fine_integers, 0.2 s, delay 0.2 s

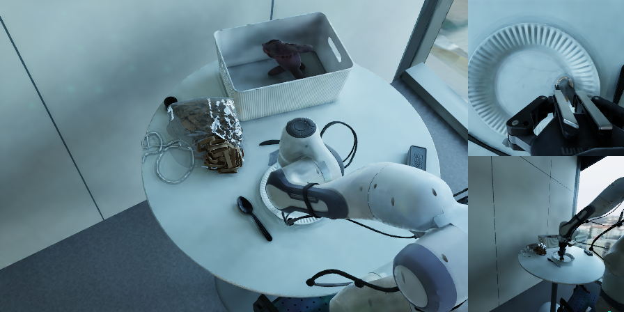R 362 -30 20, -1 1 -100, -17 98 1, 19. Camera -97 450 1206, 47 -31 -83, -55 -84 0
36183,-3003,2003,2745,-31229,-157,1939

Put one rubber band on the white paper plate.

36961,-3508,2231,2856,-31273,-1,0
